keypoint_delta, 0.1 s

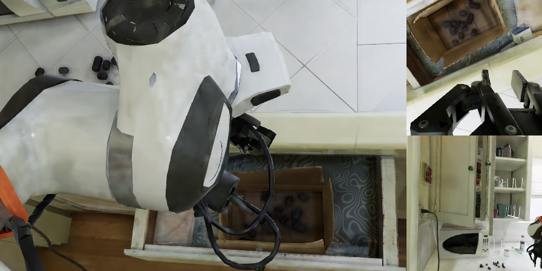R -126 626 206, -2 100 2, -86 -3 51, 33. Camera 711, -25 92 31, 97 26 0

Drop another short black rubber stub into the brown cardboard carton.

R444507585501498494511501493
